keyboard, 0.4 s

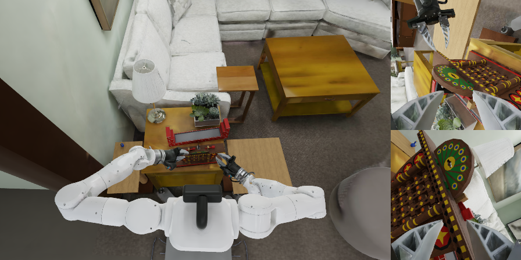R 135 1189 488, -69 13 71, 31 -83 46, 37. L -75 1103 462, 73 61 29, -55 79 -28, 37. Camera 1389, -1 87 50, 100 1 0

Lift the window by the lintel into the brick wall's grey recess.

R> d18 f7 w11 i11 e8 l10 L> a23 f15 s6 i1 q12 l11
